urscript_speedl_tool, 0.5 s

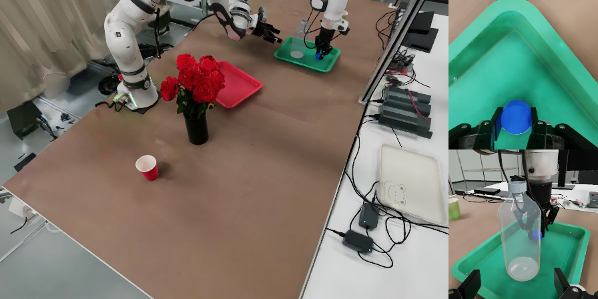R 301 739 1343, 94 35 -1, -2 0 -100, 88. L 536 832 1297, 0 100 2, 32 2 -95, 38. Camera 856, -2 80 60, 100 2 0

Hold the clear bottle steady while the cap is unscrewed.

speedl(in_tool([0.000, 0.000, 0.000, 0.00, 0.00, 0.00]), a=5) # right
rq_move(0) # right
speedl(in_tool([0.000, 0.000, 0.001, 0.00, 0.00, 0.00]), a=5) # left
rq_move(255) # left
